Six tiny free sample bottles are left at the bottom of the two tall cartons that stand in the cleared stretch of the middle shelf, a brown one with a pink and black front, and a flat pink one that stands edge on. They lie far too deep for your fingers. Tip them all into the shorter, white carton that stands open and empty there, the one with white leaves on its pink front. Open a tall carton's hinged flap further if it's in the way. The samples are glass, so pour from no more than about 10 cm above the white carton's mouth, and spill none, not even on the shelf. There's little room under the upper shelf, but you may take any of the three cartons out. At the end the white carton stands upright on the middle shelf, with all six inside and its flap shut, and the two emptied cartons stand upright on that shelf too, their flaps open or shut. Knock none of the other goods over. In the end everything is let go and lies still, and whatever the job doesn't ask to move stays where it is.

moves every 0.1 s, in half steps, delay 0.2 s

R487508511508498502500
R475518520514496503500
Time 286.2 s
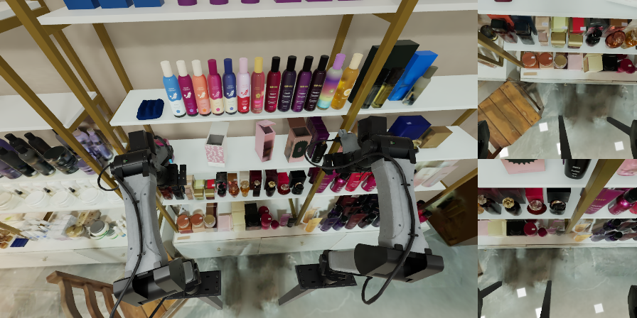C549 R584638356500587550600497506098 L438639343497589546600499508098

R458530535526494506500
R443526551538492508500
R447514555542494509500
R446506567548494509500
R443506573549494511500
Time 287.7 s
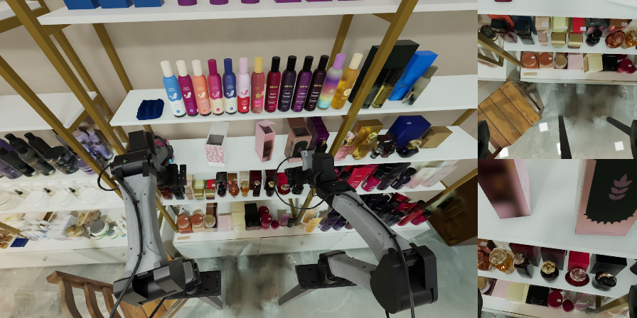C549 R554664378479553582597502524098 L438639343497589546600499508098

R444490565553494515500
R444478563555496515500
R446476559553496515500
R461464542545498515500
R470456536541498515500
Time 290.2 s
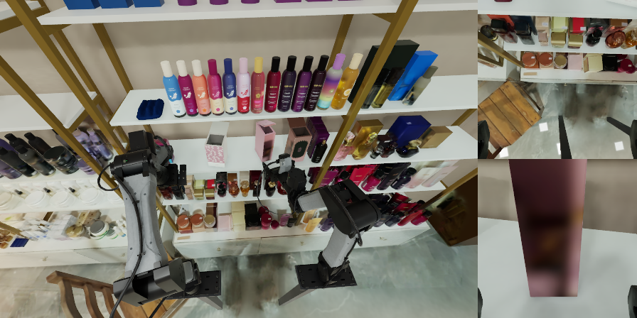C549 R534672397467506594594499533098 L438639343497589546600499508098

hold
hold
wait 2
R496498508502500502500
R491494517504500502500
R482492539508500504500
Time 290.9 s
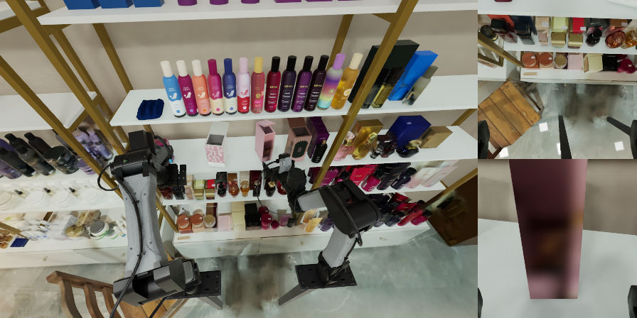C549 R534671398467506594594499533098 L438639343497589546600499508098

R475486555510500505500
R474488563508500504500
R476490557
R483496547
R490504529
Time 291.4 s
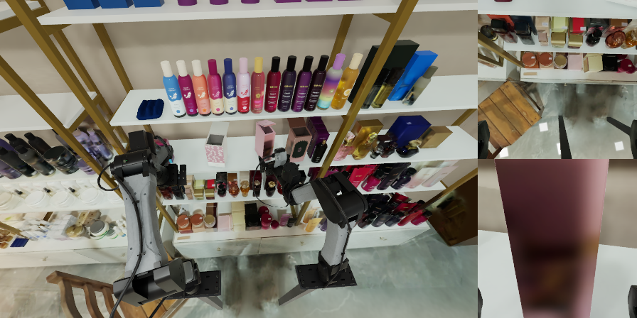C549 R529669409467500594594499533098 L438639343497589546600499508098

R493514524
R495518522492500498500
R493518524494500498500
R495518522494500498500
R495518518494500498500
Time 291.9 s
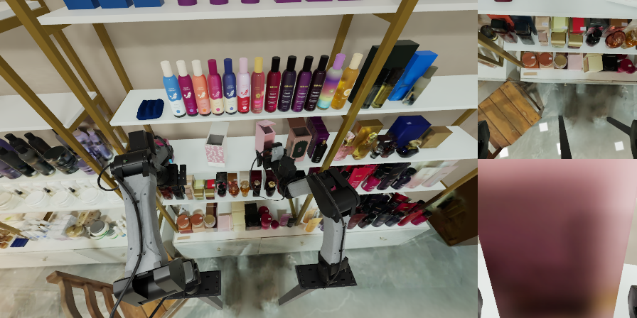C549 R527667415467498594594499533098 L438639343497589546600499508098

R495518518492500498500
R497516518494500498500
R497516518494500498500
R499518510494500498500
R502520506492500498500
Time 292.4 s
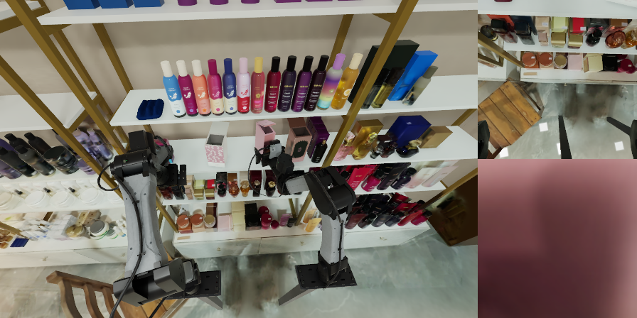C549 R525667418467498594594499533098 L438639343497589546600499508098

R502518502494500498500
R502516502494500498500
R502514502
R502514502
R502512502
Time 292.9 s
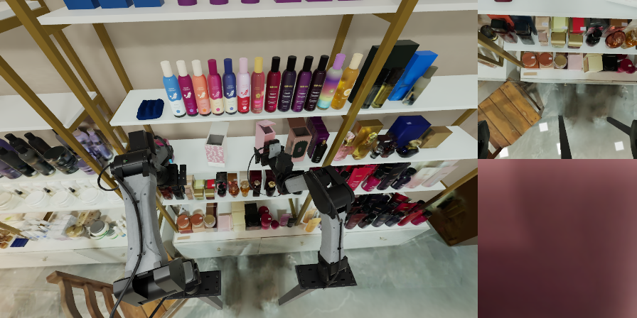C549 R525668419467499594594499533098 L438639343497589546600499508098

R502510502
R502506500
hold
hold
hold
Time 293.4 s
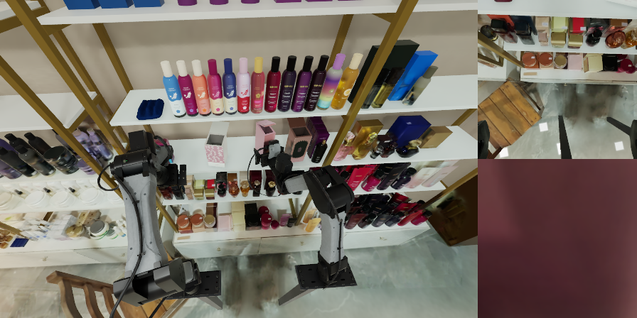C549 R525670419467501594594499533098 L438639343497589546600499508098

R500498500500500502460
R500498500500500502460
R500498500500500500460
R500498500500500500479
R498498498500500500487
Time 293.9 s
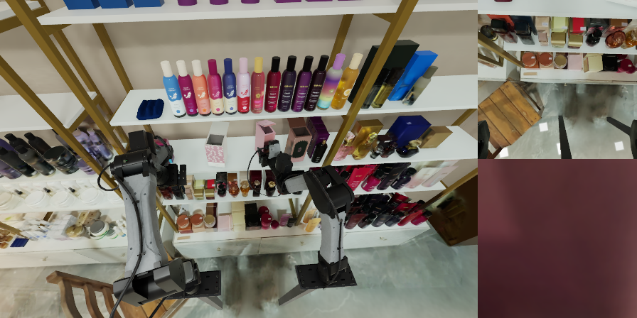C549 R526670419468501595595499532052 L438639343497589546600499508098

R500498500500500500487
R500498500500500500488
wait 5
R500468500508500504490 L516498501504504498460
R500436500516500507490 L530496502506508496460
R500436500516500505490 L528496502506506496460
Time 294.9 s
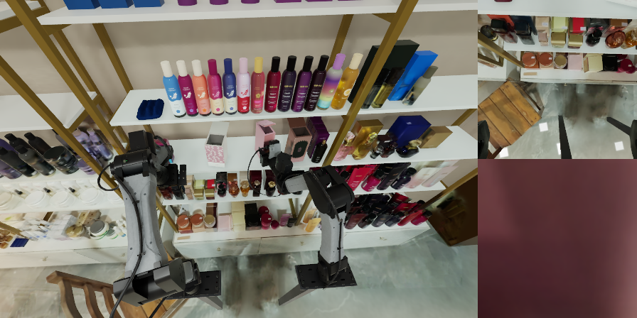C549 R526670419468501595595499532051 L438639343497589546600499508081

R500408498520500507490 L550490499512512495460
R500380498525500510490 L570486498518516493460
R500378498527500512490 L564486498516514493469
R500376496527500512490 L568482500519514491484
R502374492529500512490 L574482507521516489500
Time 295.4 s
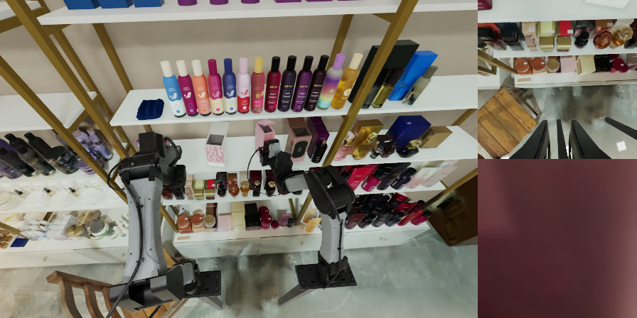C549 R526670420468504595595499532051 L448639343504586550600497498002

R502376492529500512490 L560490506517514489500
R505380480529500512490 L566486506519514489500
R506382470529500512490 L570480508521514487500
R506384470531500512490 L566482506519514489500
R509390456531500512490 L566480506521514489500
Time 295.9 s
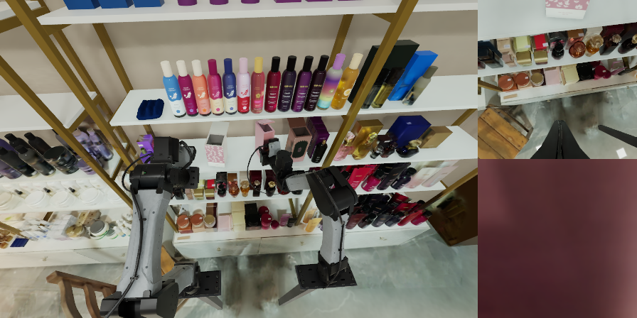C549 R526669419468507594595499532051 L461638344514581557599493486000

R509396446531500512490 L570480508523514489500
R507396444531498512490 L566482508521514491500
R507400444529500512490 L569478510523514491500
R507404446529500512490 L571476512525512490500
R509406448529500512490 L567478512525512490500
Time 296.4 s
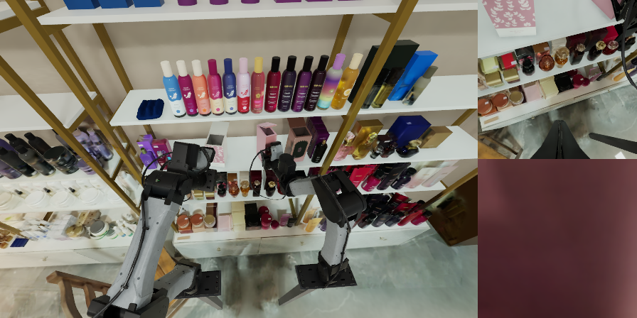C549 R527669411467510594594499533051 L476636344526574561595490471000

R511410449529502512490 L571474510525514490500
R511412449529502512490 L573470515527514488500
R511414449527502512490 L573470515527514488500
R513416445527500512490 L579472513527516488500
R515418445527498512490 L579468515529516486500
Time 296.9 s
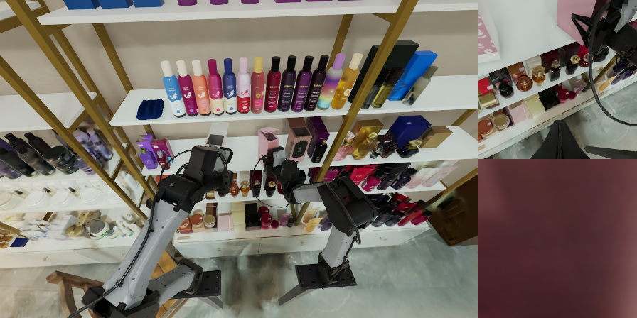C549 R529669402466511594594499534051 L492635345539566564589489456000

R518418443527498512490 L585468515529516486500
R520418437525492512490 L587468517529518486500
R522418433525488514490 L591470520529518486500
R524418429525484514490 L593470520529518486500
R517418451527486514490 L565474518523512489500
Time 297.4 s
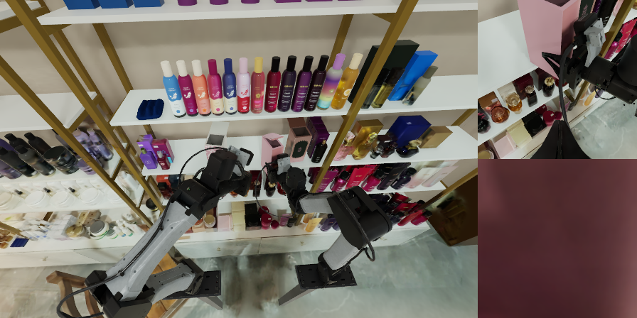C549 R532669390464512593593499536051 L509633345553554565581491442000

R521418447527482514490 L565472516525514490500
R524416439527478514490 L571470514525516488500
R529412426529474514490 L583472513527520488500
R518398441533476514490 L571478510523516489500
R507394448537476514490 L560478510521514491500
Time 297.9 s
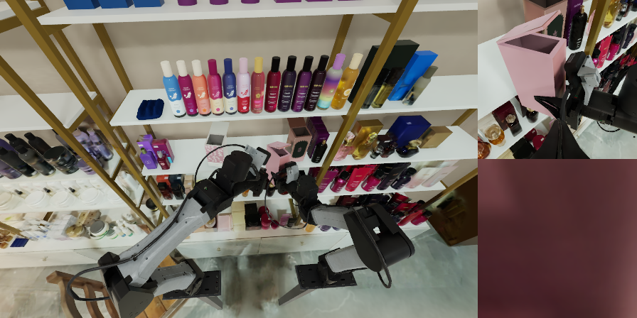C549 R539672378456517588590502544052 L524631347563544564574493433000

R503402454535476512490 L552474505521514491500
R507414454533478510490 L550474505519514491500
R507418458531480510490 L546478503517512491500
R502418464532482508490 L540480502514512493500
R498420470534484508490 L534480500512510493500
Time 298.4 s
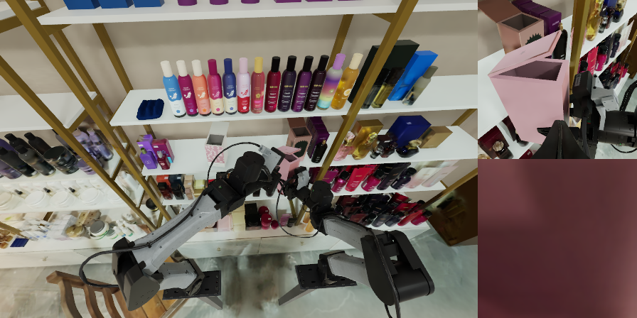C549 R543669370447514584585505553052 L534630349568537563568497427000

R498420474534486508490 L530482500510510493500
R499424476534488506490 L528482498510510493500
R503422476534488506490 L528482498510510493500
R503420476534488506490 L530482498510510495500
R501420482534490506490 L524486497508508495500
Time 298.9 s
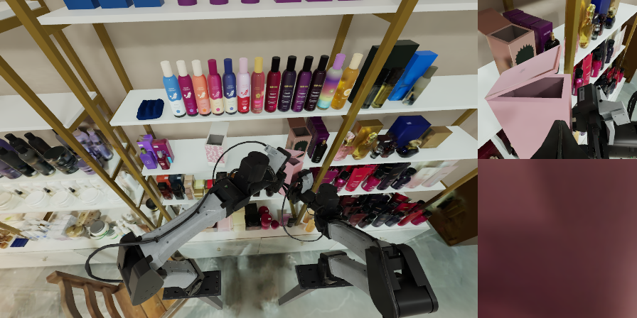C549 R544669366442514580581507558052 L538629349572533562566499425000

R495424486534492504490 L518486497506508496500
R495428490534494504490 L512482497506506494500
R494430494534496504490 L510482497506506496500
R496428494534496504490 L508482497506504496500
R496426496534496504490 L508484497506504496500
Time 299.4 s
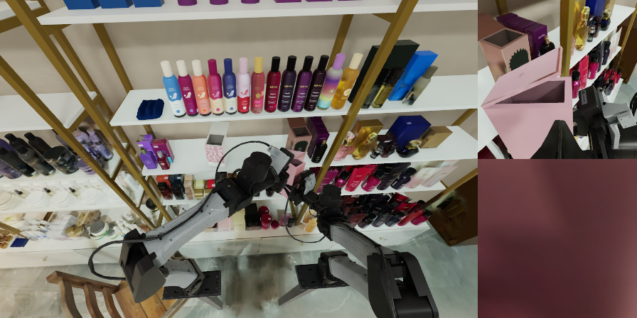C549 R544668364440514579580508559052 L540629349573532561564499423000

R496426496534496504490 L508484498504504496500
R498434500532498504490 L506486498504502496500
R500446502528500502490 L504492500
R502458504522500501490 L502492500
R502468502516502501490 L500494500
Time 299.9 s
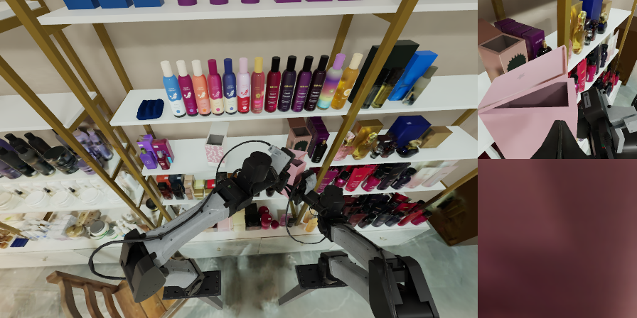C549 R543663363438507578578504562052 L541628349574530560563500422000

R502476502512502501490
R502484502508502500490
R502492502
R502498502
hold
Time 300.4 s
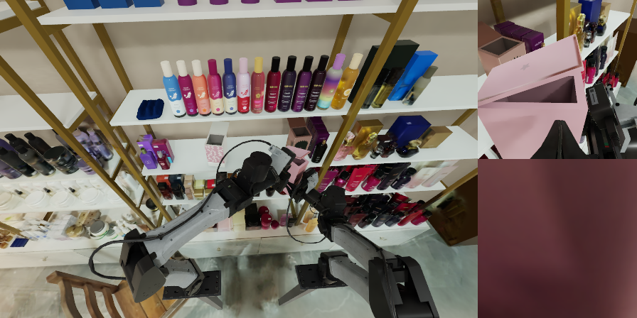C549 R543658363438500578578500562052 L541627349574529560563500422000

R500504502
R500506502
R502506502
R502506502 L508500504
R502506502 L517498509
R500504502 L535498520
R502504502 L544500527
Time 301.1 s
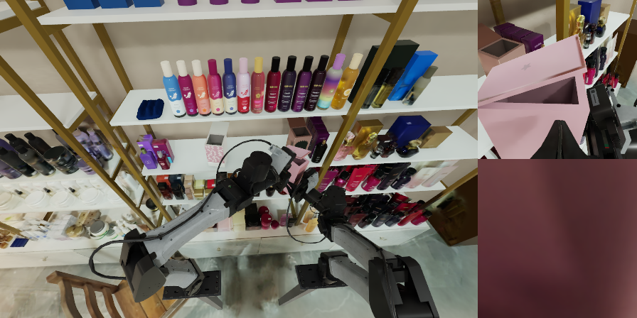C549 R543658363438500578578499562052 L542626349575529560562500422000

R502504500 L544494535
R500504500 L538488536
R500504500 L507468545
R500504500 L479454549
R500504500 L454454555
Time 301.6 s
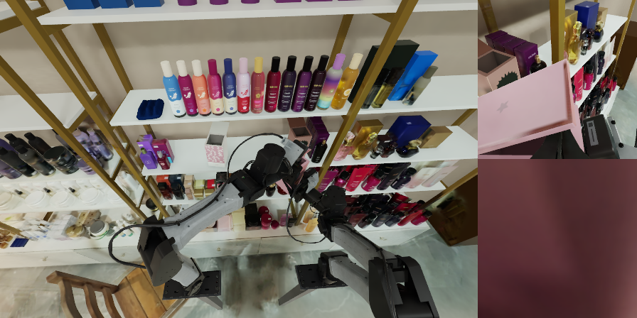C549 R544658363439500579579500561052 L552623355576528559561500421000

L442464563496500504500
L442500565494502508500
L448532565491506509500
L467546542489506509500
L470556538490506507500
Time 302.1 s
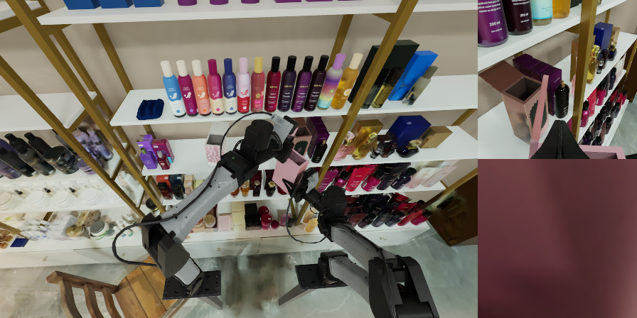C549 R544658363439501579579500561052 L541611368574524563565501424000

L467558540492508505500
L468552536494506506500
L460560530494504506500
L459562513496504504500
L445546485
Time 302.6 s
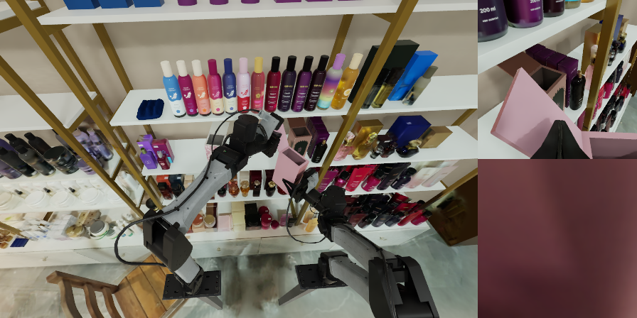C549 R544659363439501579579500561052 L534617376574527561564500423000

L428516459
L437482450504502498500
L433484456508494495540
L428518469506488496540
L433548486500486500540
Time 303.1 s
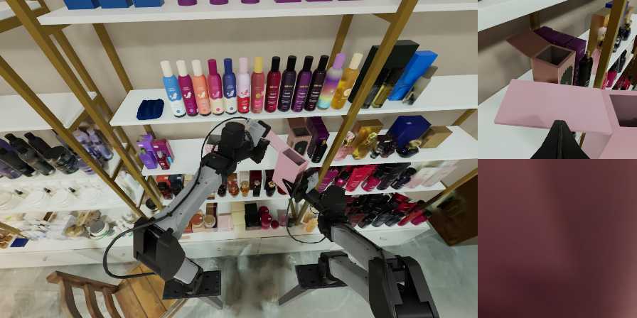C549 R544659363439501579579500561052 L524620372574527562564501423014

L434558504502482498540
L435552514506478494540
L429558518510474495534
L443532515510478495517
L443526517512476493507
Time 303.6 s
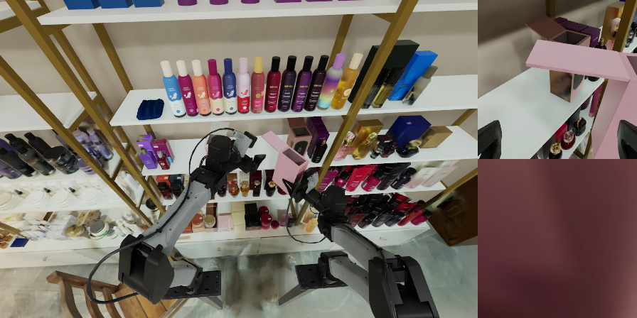C549 R544659363439501579579500561052 L512633371567528569571500430091

L437526518515474491500
L425544519515470491500
L439534516510474493500
L439530516512474493500
L435528516515474491500
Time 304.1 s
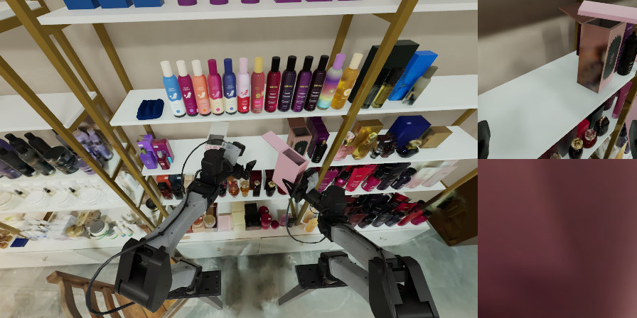C549 R544659363439501579579500561052 L502644374557524578580502441097

L423544517515468491500
L437534512510474493500
L441530514512474493500
L435536518513474491500
L423560521510470493500
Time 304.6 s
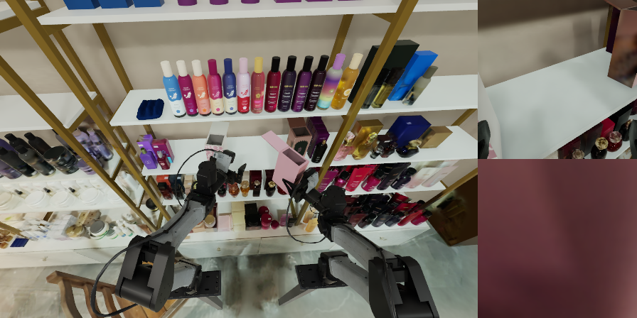C549 R544658363438501579579500562052 L493650377547516587588504452097

L437556516504476494500
L439548514508474493500
L437538514512474493500
L427552514510470493500
L435546510508474493500
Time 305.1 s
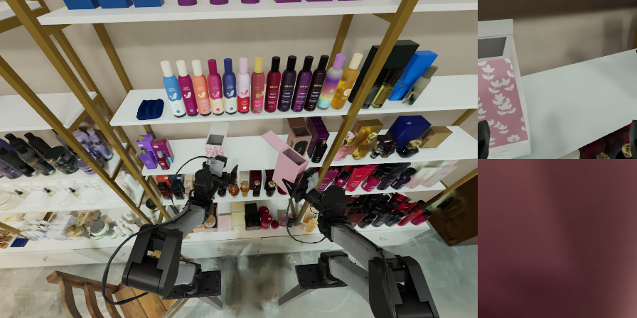C549 R544658363438501579579500562052 L482660381535511593594503465097

L443534507508478493500
L450520503510480493500
L452522501510480495500
L456528499506482494500
L460528498504484494500
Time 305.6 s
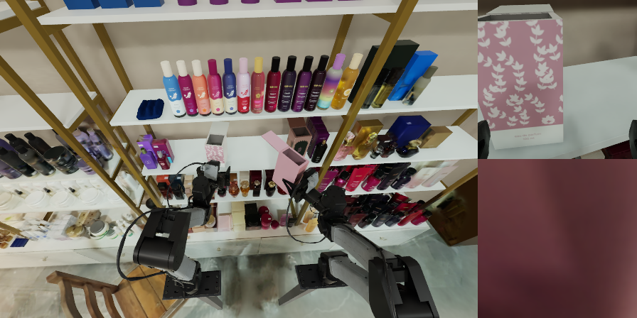C549 R544658363438501579579500562052 L474667384523507597597503477097

L464522496502486494500
L466520494502488496500
L468522494500488496500
L468530494498488496500
L468532494498488496500
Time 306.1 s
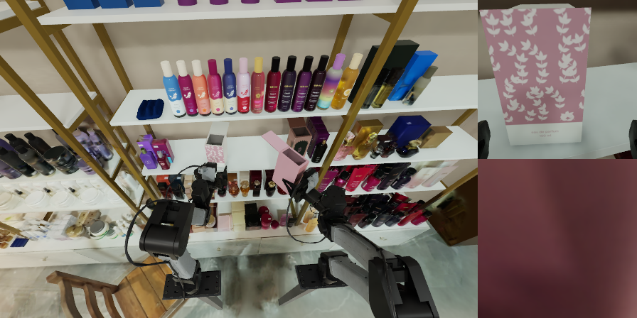C549 R544658363438501579579500562052 L470669386518503598598502482097

L473528490496490498500
L477522489496492498500
L481516489496494498500
L483518489496494498500
L483520489496494498500
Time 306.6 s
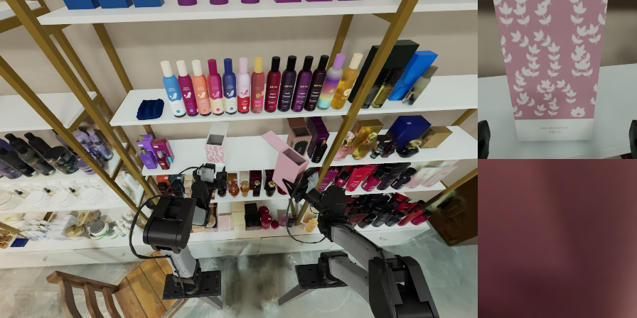C549 R544658363438501579579500562052 L468671386515502599599502485097

L483520489494494498500
L485518491494496498500
L490512495
L496508498
L500504498
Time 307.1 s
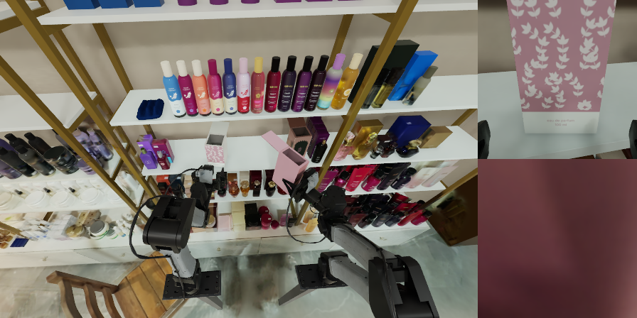C549 R544658363438501579579500562052 L466673385513503599599501487097

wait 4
L505504512
L507506524
L513508551
L517500575504502500500
L519492585
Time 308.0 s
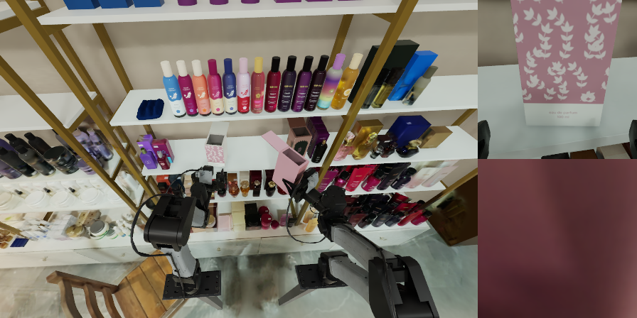C549 R544658363438501579579500562052 L466676387513506599599500487097

L517492577
L516494563
L513496543
L512498537
L512500537
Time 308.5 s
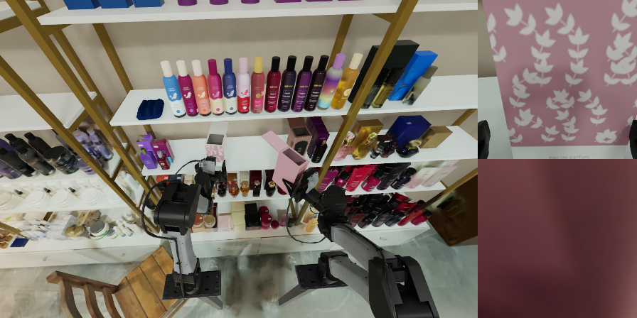C549 R544658363439501579579500561052 L467675400513503599599500487097

L512500539
L512502535
L510502531
L510504529
L508504529
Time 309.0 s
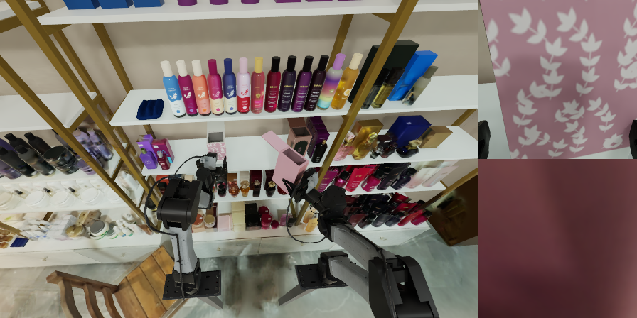C549 R544658363439501579579500561052 L468675405513502599599500487097

L508504529
L508504525
L507504518
L507504514
L505504512
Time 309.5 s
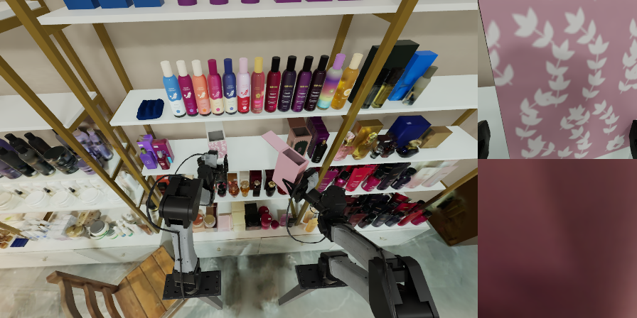C549 R544658363438501579579500562052 L469675408514502599599500486097

L507504512
L505504510
L503504508
L502504504
L502504502
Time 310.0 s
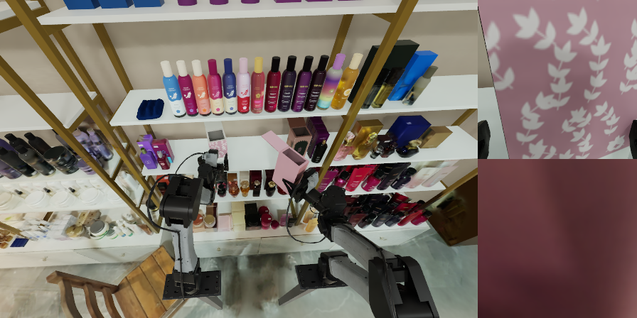C549 R544658363439501579579500561052 L469675409514502599599500486097

L500504502
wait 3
L499502486
L498502472
L495502444
L495496420
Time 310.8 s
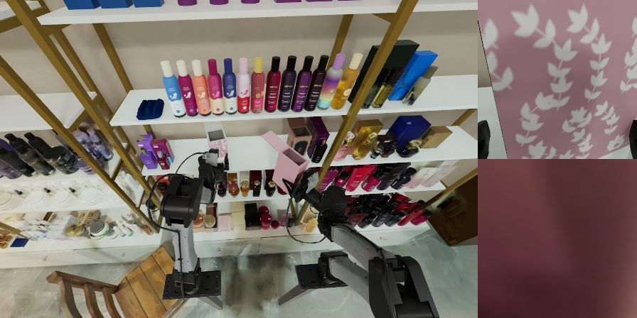C549 R544658363439501579579500561052 L469676409513504599599500487097

L496470410508502498500
L499454418512502497500
L502444438518502497500
L512442461518492497500
L522446473518480497500
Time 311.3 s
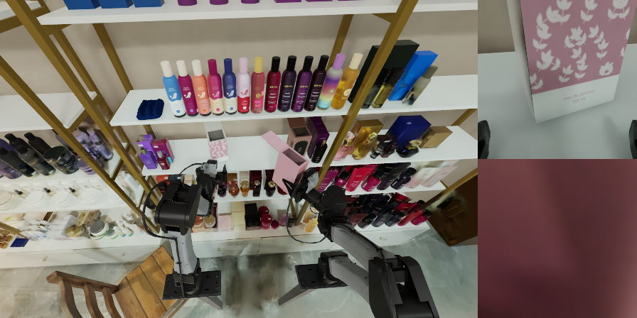C549 R544658363439501579579500561052 L467681395511512599599501489097

L527448486516468497500
L519450491516462497500
L502450500514460497500
L490454503514468495500
L490466501510472497500
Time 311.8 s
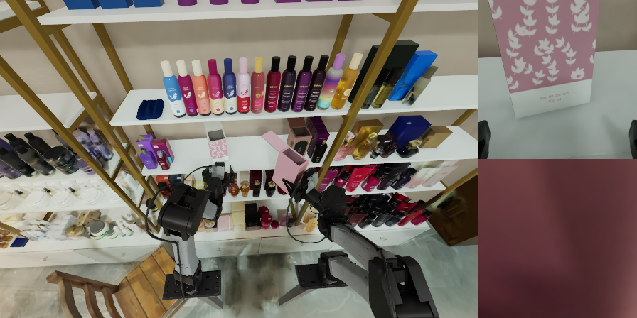C549 R544658363439501579579500561052 L474678393497508600600503503097

L494480500506474496500
L506484502504476496500
L510486505504476496500
L506488502504478496500
L498490498504484498500
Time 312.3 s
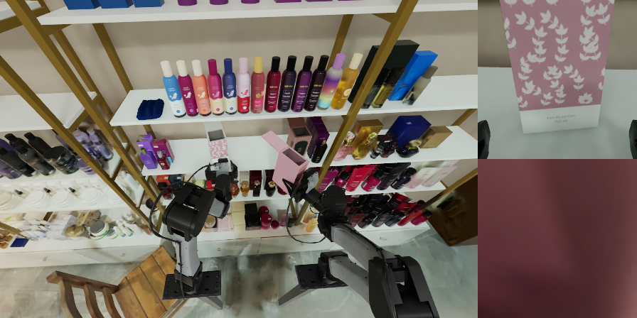C549 R544658363439501579579500561052 L475674395481504598598503519097

L494492496502492498500
L494490496
L498490498
L500488498504502496500
L502486498504502496500
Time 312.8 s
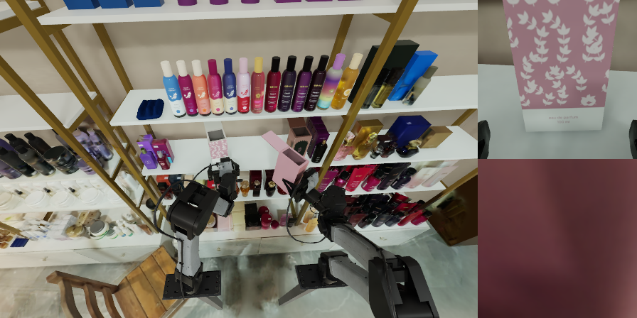C549 R544658363439501579579500561052 L475674395474505596596504526097

L502488498504502496500
L502488498504502496500
L502488498
L502488498
L500488498
L500490498
L500494498
hold
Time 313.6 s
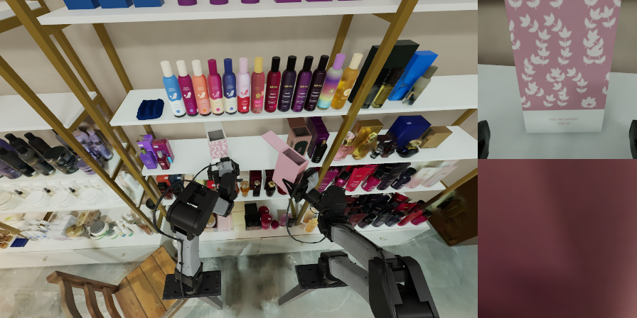C549 R544658363439501579579500561052 L474673395474504596596502526097

hold
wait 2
L499504510
L499506520
L497510546
L492514570500498500500
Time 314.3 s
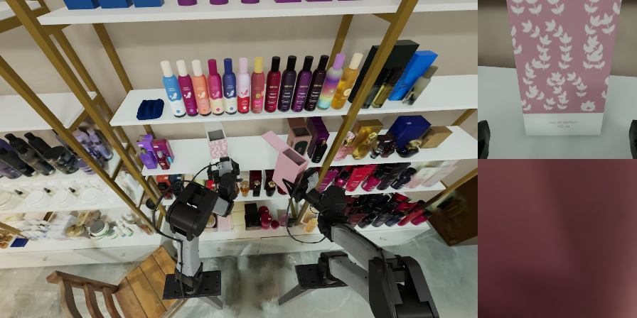C549 R544658363439501579579500561052 L475673394474503597597502526097

L485520585
L481530579494498504500
L484530565492500503500
L491530546490502503500
L496532540490502505500
